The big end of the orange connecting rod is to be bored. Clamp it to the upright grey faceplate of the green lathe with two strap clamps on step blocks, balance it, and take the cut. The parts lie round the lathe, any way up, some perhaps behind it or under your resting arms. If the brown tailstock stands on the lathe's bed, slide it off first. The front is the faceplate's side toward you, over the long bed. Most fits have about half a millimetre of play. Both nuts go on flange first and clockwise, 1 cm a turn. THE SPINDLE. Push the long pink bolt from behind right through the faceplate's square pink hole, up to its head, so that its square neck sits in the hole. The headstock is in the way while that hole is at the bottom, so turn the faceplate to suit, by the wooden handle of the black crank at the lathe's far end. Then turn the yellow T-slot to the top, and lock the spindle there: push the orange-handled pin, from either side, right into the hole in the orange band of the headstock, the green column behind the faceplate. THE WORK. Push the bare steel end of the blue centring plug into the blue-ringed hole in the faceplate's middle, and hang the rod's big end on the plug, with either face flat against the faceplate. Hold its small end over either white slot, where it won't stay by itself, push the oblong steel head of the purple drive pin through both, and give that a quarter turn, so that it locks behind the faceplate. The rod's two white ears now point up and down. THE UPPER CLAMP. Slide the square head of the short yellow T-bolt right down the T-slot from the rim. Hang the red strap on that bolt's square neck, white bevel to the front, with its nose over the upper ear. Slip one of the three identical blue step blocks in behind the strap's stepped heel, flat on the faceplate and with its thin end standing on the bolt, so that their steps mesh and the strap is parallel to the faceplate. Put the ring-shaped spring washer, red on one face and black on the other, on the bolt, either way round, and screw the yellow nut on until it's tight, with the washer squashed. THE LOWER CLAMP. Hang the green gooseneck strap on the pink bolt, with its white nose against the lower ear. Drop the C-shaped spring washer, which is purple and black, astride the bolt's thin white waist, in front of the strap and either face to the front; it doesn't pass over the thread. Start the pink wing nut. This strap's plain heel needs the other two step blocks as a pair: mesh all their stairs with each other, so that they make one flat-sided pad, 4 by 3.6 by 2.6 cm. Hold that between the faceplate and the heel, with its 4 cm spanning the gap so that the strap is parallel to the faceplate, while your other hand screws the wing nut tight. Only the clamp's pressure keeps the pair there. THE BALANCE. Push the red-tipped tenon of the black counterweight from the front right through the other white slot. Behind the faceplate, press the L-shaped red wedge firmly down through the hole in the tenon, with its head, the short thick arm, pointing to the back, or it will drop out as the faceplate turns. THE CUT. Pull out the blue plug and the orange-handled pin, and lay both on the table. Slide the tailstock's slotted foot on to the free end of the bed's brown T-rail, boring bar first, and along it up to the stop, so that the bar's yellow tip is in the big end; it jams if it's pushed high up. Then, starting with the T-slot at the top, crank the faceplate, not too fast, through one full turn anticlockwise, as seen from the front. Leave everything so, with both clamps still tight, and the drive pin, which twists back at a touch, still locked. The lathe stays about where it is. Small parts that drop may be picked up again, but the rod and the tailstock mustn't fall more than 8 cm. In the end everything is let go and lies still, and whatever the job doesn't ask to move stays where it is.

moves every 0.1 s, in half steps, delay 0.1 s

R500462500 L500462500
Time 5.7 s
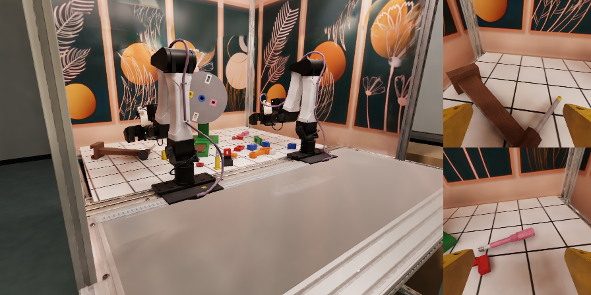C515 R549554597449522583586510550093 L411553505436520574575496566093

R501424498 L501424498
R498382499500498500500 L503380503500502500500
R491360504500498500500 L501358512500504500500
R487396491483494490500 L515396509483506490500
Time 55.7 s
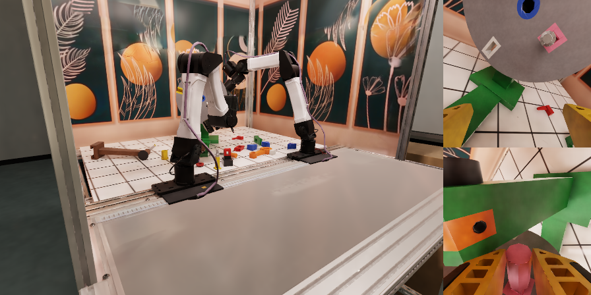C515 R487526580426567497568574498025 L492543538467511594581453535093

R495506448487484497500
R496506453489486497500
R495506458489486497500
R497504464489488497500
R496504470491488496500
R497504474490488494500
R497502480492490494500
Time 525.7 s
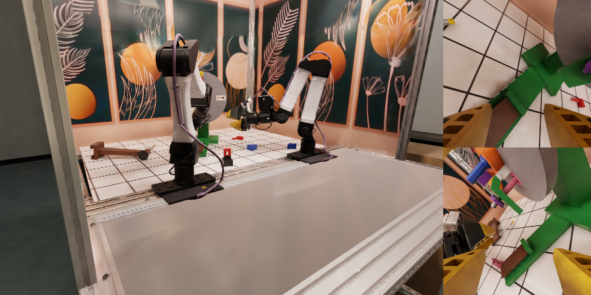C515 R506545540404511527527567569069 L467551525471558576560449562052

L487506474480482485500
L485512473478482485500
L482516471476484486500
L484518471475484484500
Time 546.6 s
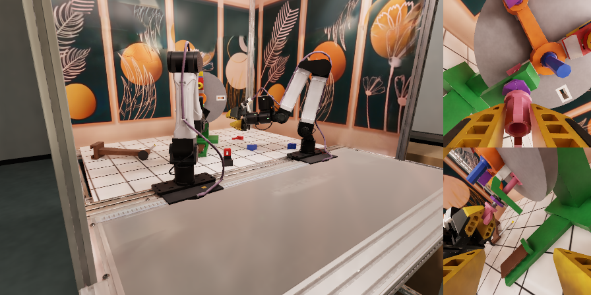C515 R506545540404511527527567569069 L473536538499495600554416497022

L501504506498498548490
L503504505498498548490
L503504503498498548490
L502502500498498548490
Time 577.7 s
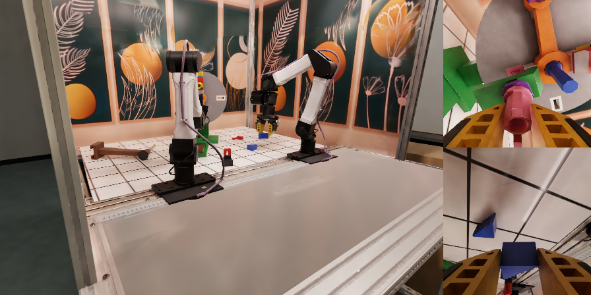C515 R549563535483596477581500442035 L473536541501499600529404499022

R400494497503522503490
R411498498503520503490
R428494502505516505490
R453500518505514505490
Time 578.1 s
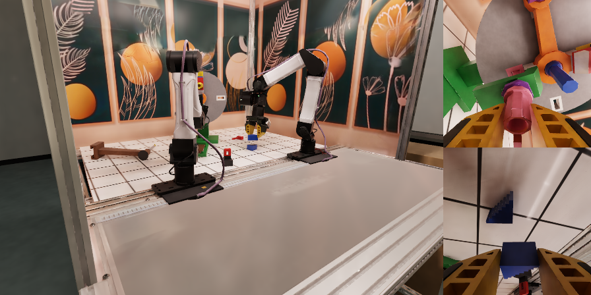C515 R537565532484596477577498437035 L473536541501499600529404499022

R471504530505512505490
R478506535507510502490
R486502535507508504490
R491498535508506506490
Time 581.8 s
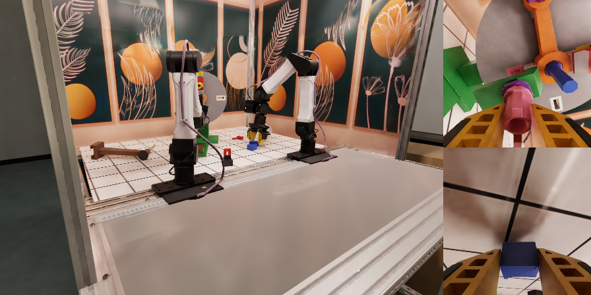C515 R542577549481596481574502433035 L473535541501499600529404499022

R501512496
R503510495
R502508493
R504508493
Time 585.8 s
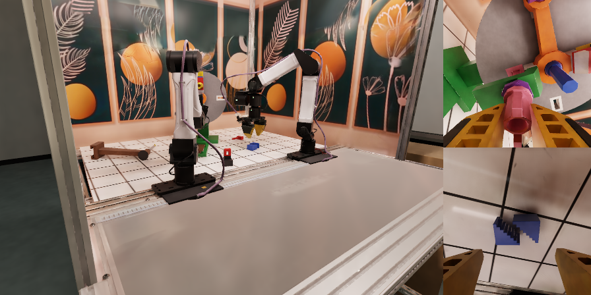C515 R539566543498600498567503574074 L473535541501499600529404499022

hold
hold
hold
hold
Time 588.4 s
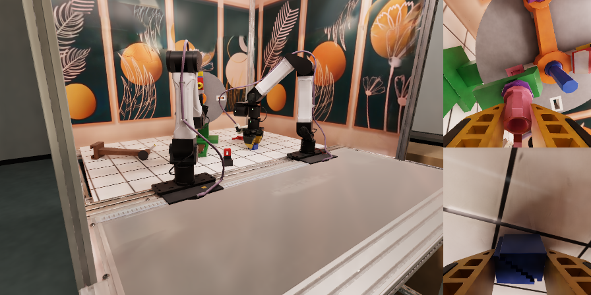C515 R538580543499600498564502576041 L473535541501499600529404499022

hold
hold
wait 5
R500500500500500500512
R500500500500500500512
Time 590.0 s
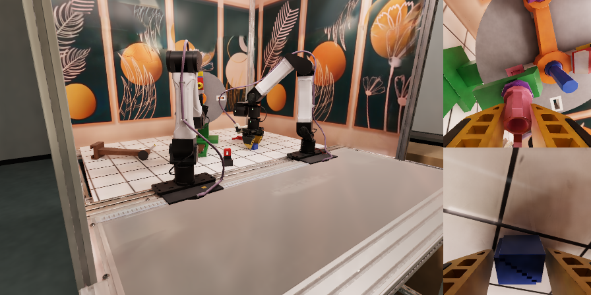C515 R538580543499600498564502577051 L473535541501499600529404499022

R503424503491476504500
R503434503484450510500
R511452501475430515500
R514466497472412520500
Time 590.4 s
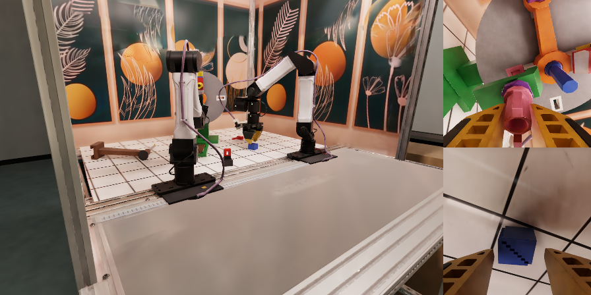C515 R538574544498600495553505585051 L473535541501499600529404499022

R511472493470404526500
R502472493472400536500
R498472492474398544500
R496472493477398549500
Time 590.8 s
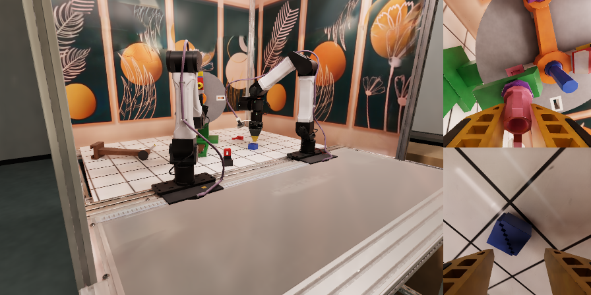C515 R541572546493598481513519597051 L473535541501499600529404499022

R495472489480398553500
R495472489484402560500
R495470489488404565500
R495468489493406570500
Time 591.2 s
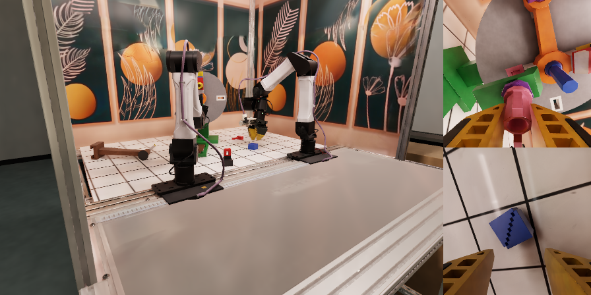C515 R542571548483594470463522590051 L473535541501499600529404499022

R497468486498408573500
R497472480495434555500
R497478474492458535500
R496482470488478519500
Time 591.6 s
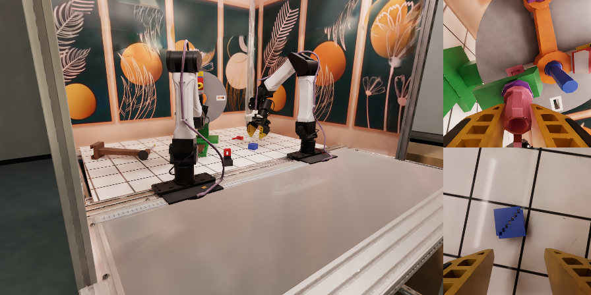C515 R542569550470588464428503569051 L473535541501499600529404499022

R500484469484490510500
R503486470483496506500
R503488472483500504500
R504490476486502502500
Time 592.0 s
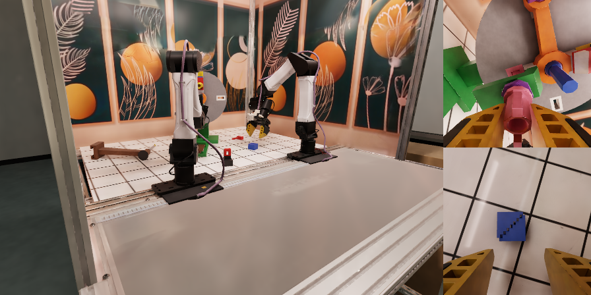C515 R541568549468586461422499563051 L473535541501499600529404499022

R504492484490502501500
R504496491494502500500
R503498497
hold
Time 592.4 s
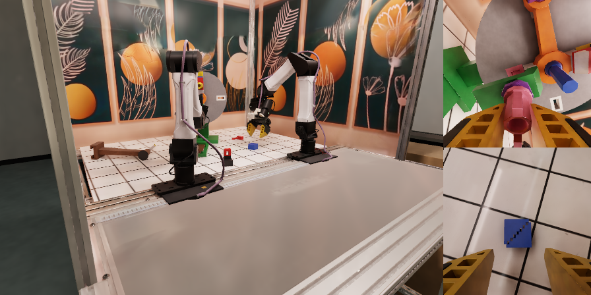C515 R541567546467584457423502563051 L473535541501499600529404499022

hold
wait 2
R492518492
R485532483
R479540483
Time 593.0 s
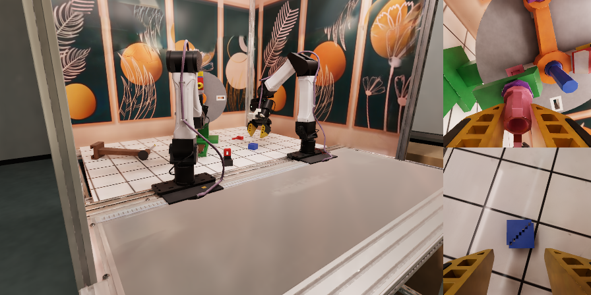C515 R542568545468583455423504563051 L473535541501499600529404499022

R469536491505498503500
R465532501507500504500
R468528504508502506500
R470522504508502506500
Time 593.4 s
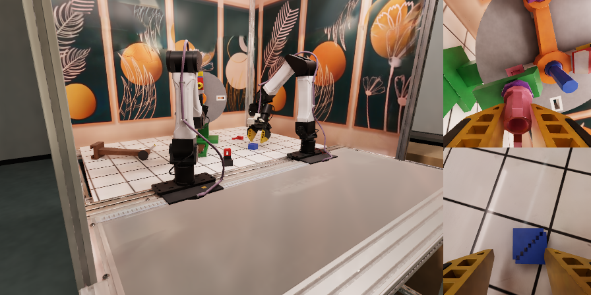C515 R542573541470583454422506562051 L473535541501499600529404499022

R472518503508502506500
R474522503507500504500
R477526500507500502500
R483530496506500499500
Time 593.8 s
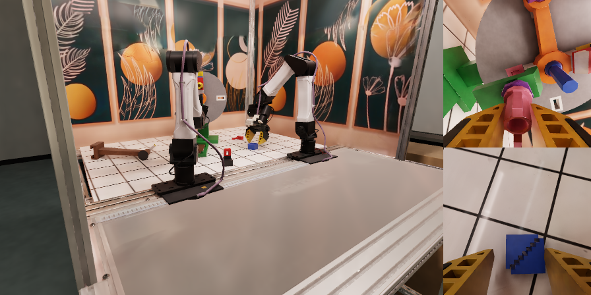C515 R539574541466582455422503563051 L473535541501499600529404499022

R488530495
R495526495502500493500
R496520501505500495500
R499520502505500495500
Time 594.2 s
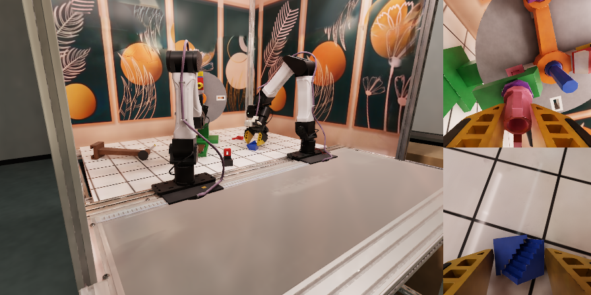C515 R537576541465582455422502563051 L473535541501499600529404499022

R499520502505500495500
R499520502505500495500
R499520502505500495500
R499518502507498494500
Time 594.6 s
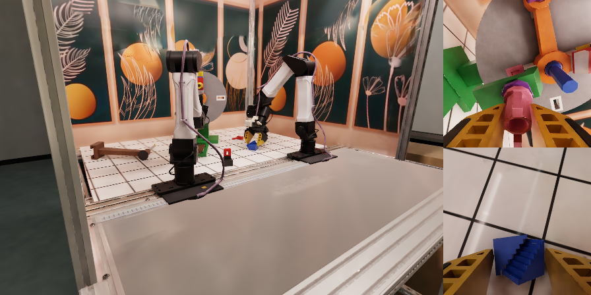C515 R537576541465582454423502563052 L473535541501499600529404499022

R499518502507498494500
R502498501503500497500
R507476502500502500500
R515462511501502498507
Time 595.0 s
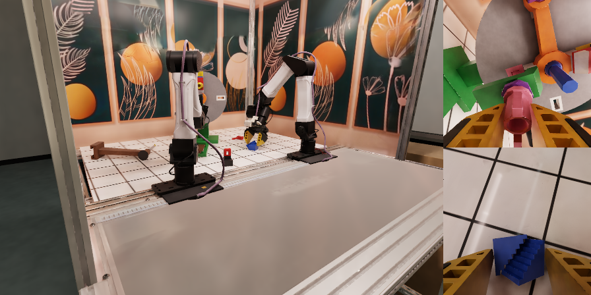C515 R537576540465582454423502563052 L473535541501499600529404499022

R523448517503500497507
R525434527508500498511
R524426537515496500507
R518440530515496500500
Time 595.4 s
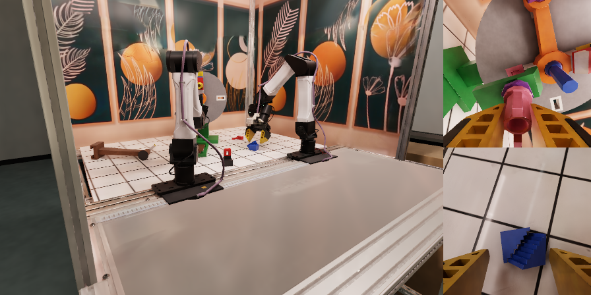C515 R540572541466581453424506565063 L473535541501499600529404499022

R513460519510494499500
R509474512508496500500
R503478514511496501500
R500478516511498501500
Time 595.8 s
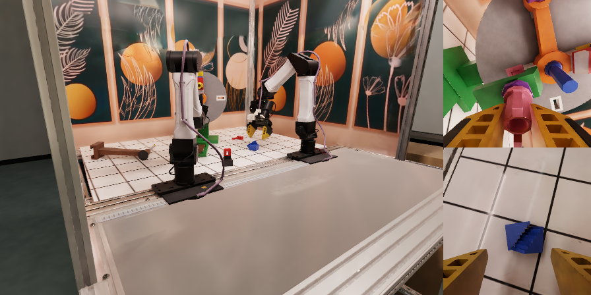C515 R542568542468582453423507564064 L473535541501499600529404499022

R499478519511498503500
R498480517511498503500
R499486511507498502500
R501494504
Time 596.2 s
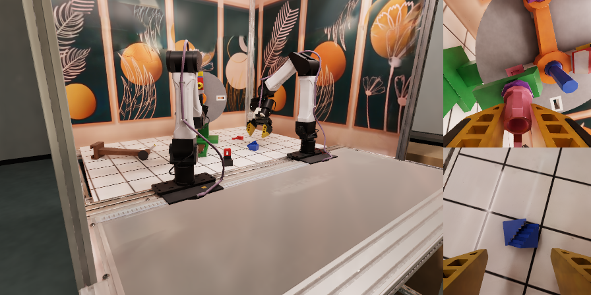C515 R542566544467583455423503563064 L473535541501499600529404499022

hold
hold
hold
hold
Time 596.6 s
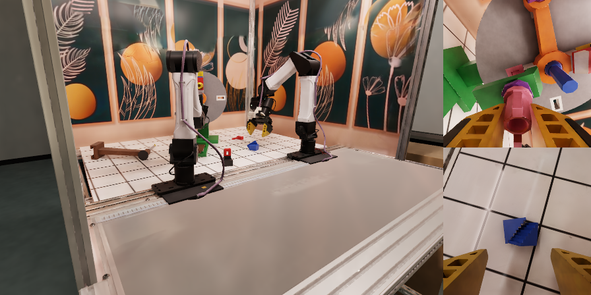C515 R542565544467584456422503563064 L473535541501499600529404499022

R498506499
R495512495
R494516493
R491520490
R491526490
R491530488
R490530486
R490530486
R492532485
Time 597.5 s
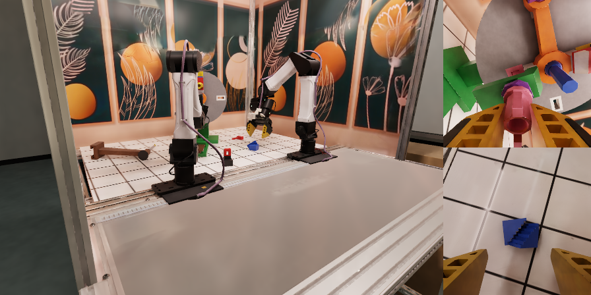C515 R542567544467584456422502563064 L473535541501499600529404499022

R494534483
R494536483
R492532485
R497528486
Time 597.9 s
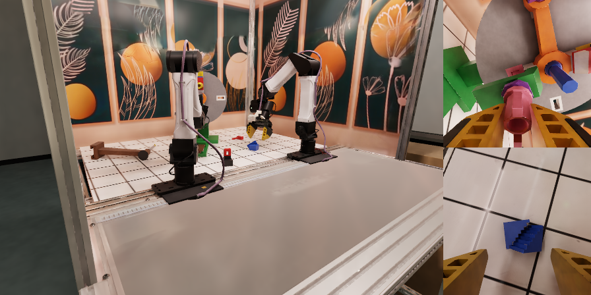C515 R542569542468584456422503563064 L473535541501499600529404499022

R502526483
R506526482
R504522483
R504518484
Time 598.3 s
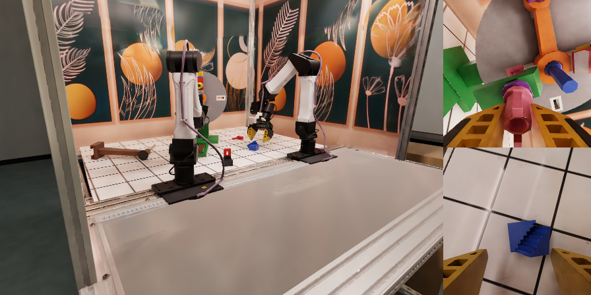C515 R543572541468584456422504563064 L473535541501499600529404499022

R504516484
R506516482
R504516484
R507516486
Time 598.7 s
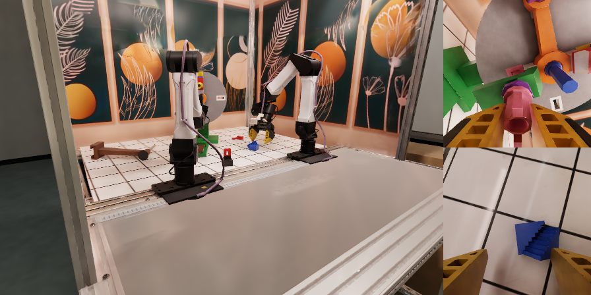C515 R545573539468584455422504563064 L473535541501499600529404499022

R507516486
R507516486
R503514489
R499512494
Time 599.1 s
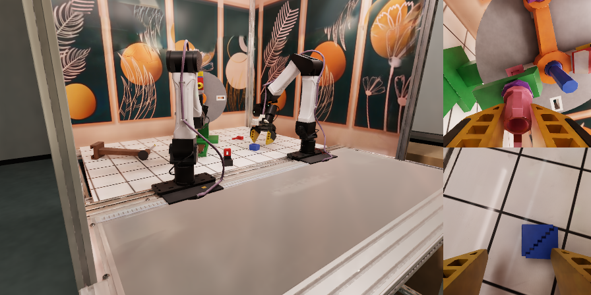C515 R546573537469584455422505563064 L473535541501499600529404499022

R497512495
R497512495
R499512494
R497508497
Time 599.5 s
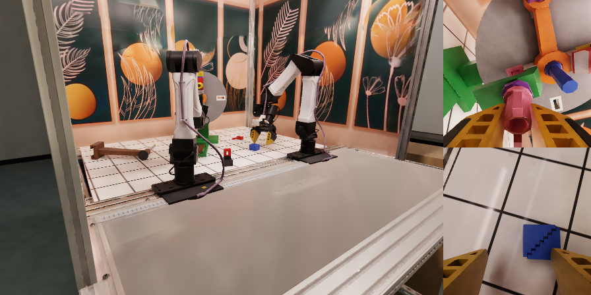C515 R546574537468584455422504563064 L473535541501499600529404499022

R496504499
R496504499
R498504499
R498504499
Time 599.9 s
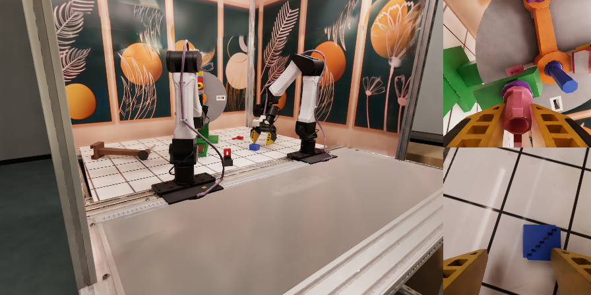C515 R546574537467584456422502563064 L473535541501499600529404499022

R500500500
R500500500500500500500
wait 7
R500480498501502496500
R499462496502506491500
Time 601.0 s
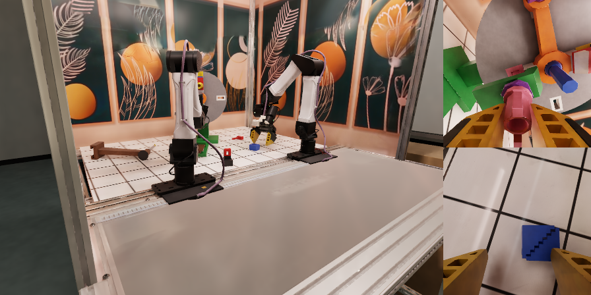C515 R546574537467584456423502563064 L473535541501499600529404499022

R499462496507526478500
R500466498511544464500
R502476500516564457500
R505486505517578454500
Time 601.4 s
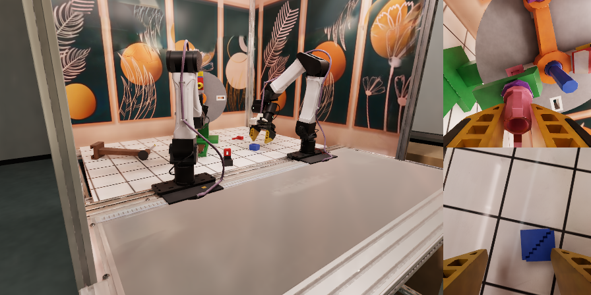C515 R545571535470588464430505571064 L473535541501499600529404499022

R505492511520588464500
R506498515524596471500
R503500518525600483500
R498496523528604495500
